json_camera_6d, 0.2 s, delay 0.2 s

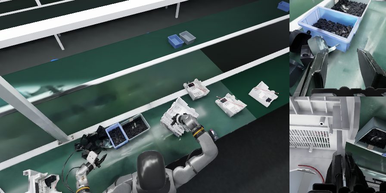R 182 141 1039, -34 6 94, -65 70 -29, 3. L -261 355 1009, 50 -41 77, 84 44 -32, 37. Camera 1154, -2 -57 -82
{"right": {"position": [0.182, 0.141, 1.039], "rotation": [0.676, 0.709, 0.199, -0.652, 0.702, -0.285], "gripper": 0.003}, "left": {"position": [-0.261, 0.355, 1.009], "rotation": [0.205, -0.804, -0.558, 0.843, 0.435, -0.317], "gripper": 0.037}}

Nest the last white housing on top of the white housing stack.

{"right": {"position": [0.184, 0.133, 1.039], "rotation": [0.684, 0.695, 0.222, -0.645, 0.718, -0.261], "gripper": 0.000}, "left": {"position": [-0.261, 0.355, 1.009], "rotation": [0.206, -0.803, -0.559, 0.843, 0.435, -0.315], "gripper": 0.038}}
